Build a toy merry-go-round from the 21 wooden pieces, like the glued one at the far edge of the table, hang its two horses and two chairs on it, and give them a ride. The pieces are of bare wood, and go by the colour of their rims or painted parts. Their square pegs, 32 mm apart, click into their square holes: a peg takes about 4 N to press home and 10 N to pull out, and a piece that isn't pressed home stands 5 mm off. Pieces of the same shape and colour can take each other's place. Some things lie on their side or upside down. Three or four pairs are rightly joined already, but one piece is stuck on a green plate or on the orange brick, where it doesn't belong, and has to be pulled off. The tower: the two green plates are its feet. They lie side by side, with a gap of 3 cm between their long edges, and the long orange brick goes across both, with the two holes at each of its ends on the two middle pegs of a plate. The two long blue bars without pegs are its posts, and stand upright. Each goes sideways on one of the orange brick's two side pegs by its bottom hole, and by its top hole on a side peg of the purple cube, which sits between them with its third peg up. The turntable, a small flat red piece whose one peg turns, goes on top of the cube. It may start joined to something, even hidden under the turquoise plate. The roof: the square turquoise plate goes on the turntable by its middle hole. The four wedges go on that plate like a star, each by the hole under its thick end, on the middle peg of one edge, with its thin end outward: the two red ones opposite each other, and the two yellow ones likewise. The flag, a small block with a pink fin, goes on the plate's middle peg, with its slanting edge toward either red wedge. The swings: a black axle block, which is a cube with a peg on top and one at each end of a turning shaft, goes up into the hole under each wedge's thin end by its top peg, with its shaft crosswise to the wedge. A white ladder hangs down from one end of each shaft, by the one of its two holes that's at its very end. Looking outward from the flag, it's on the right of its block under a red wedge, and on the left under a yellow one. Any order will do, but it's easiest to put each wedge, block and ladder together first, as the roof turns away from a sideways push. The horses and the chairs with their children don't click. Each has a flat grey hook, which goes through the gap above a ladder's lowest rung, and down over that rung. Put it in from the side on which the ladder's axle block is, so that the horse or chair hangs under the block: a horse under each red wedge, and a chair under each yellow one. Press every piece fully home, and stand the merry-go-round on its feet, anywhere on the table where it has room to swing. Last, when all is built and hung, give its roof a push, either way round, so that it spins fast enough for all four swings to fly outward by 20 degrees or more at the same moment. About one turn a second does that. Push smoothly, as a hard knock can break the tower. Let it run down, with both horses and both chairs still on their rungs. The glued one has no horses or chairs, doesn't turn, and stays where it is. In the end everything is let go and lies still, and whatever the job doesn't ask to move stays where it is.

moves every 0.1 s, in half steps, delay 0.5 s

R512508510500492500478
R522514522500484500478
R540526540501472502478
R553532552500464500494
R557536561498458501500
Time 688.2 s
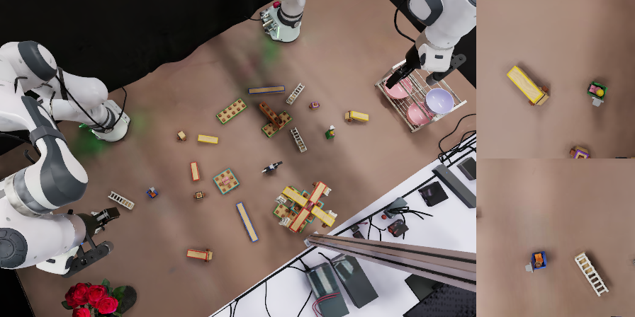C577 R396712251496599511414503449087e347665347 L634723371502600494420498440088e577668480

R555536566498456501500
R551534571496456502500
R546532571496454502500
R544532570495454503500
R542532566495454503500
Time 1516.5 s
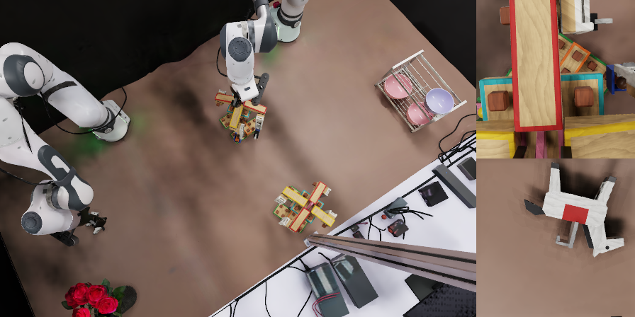C577 R342808259505599509413500549087e337666344 L497768374500600500464500407023e502690493

R475506472499514503500e480508479
R480506474499510503500e483508479
R483506475500510504500
R487506475500510504500
R492504475499510503500
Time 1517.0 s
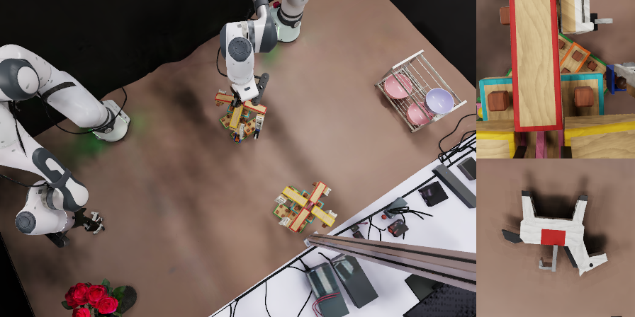C577 R336809257505600507421500561087e334666342 L497768374500600500464500407023e502690493

R491504478499506503500
R495504480
R496504484
R499504485
R499504485
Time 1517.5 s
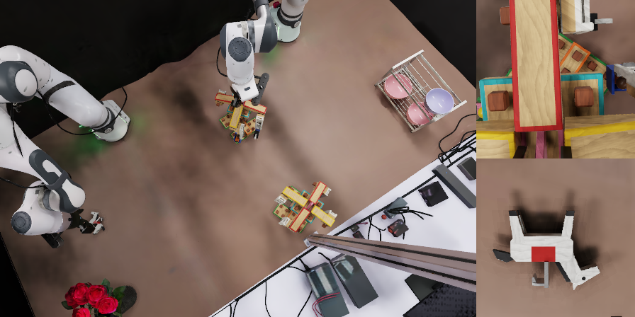C577 R333810255505600505425501567087e333667341 L497768374500600500464500407023e502690493

R499504485
R499504489
R499504494
hold
hold
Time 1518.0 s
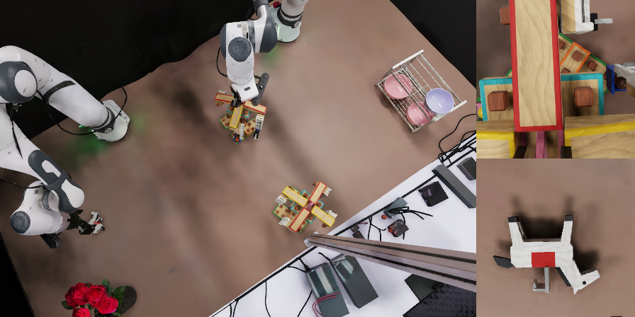C577 R332810254505600504427501568087e333667341 L497768374500600500464500407023e502690493

R499496503
R500496504
R500496504
R498496505
R498496505
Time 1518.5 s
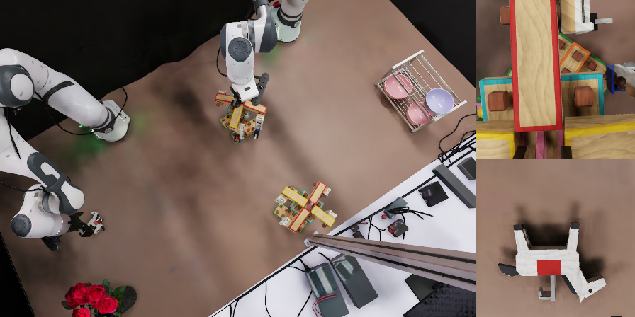C577 R332811252505600504427501568087e331668339 L497768374500600500464500407023e502690493

R497496504
R497496504
R497494504
R496494502
R496494502
R496494502
R496496502
R497496504
R499496503
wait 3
R502502504
R502502504
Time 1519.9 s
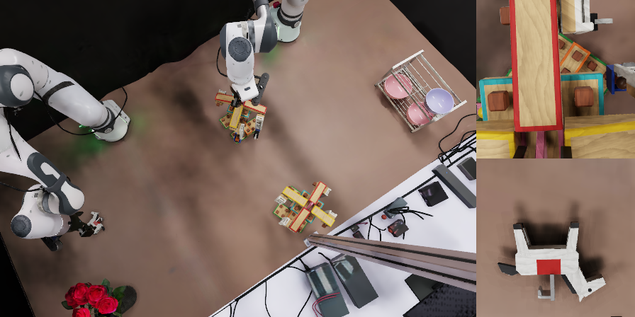C577 R332811252505600505427500568087e331668339 L497768374500600500464500407023e502690493

R496512497
R491520491
R483538479
R476554470
R479572462
R486586453501500493500
R496596455500500491500
R504596458500500491500
